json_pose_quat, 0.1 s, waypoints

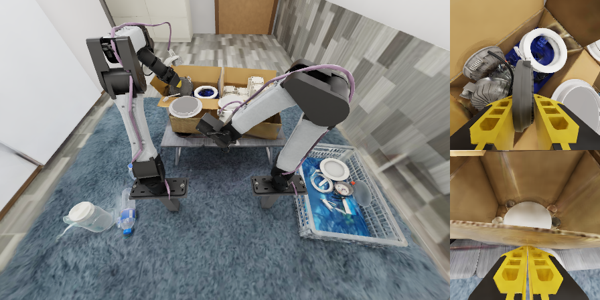R 238 -27 300, 78 -7 -62, -9 -100 1, 0. L 451 195 418, 21 -55 -81, -76 -61 21, 22. Camera -248 -3 799, 61 -3 -79, -3 -100 2
{"right": {"position": [0.238, -0.027, 0.300], "rotation": [0.023, 0.899, -0.036, 0.435], "gripper": 0.000}, "left": {"position": [0.451, 0.195, 0.418], "rotation": [0.219, 0.870, -0.384, 0.218], "gripper": 0.022}}

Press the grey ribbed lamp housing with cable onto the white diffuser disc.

{"right": {"position": [0.238, -0.027, 0.301], "rotation": [0.023, 0.899, -0.036, 0.436]}, "left": {"position": [0.460, 0.205, 0.413], "rotation": [0.170, 0.875, -0.390, 0.230], "gripper": 0.000}}
